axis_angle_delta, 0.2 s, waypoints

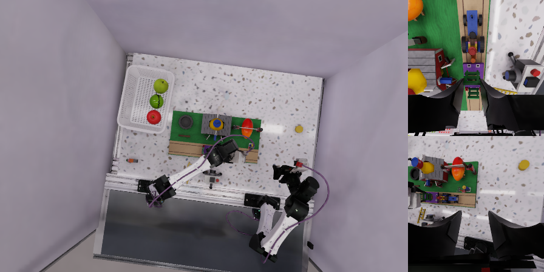R 220 -311 248, 72 24 -65, 10 -97 -24, 56. L 247 -29 127, 3 -33 -94, -100 -3 -2, 35. Camera 274 52 1429, 4 1 -100, 13 -99 -1

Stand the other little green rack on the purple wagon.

right position: -0.9 -2.2 -1.2; rotation: -0.96 -0.12 0.23 11.1
left position: 0.0 -0.1 -0.5; rotation: 0.63 0.70 -0.34 0.7; gripper: 2.4
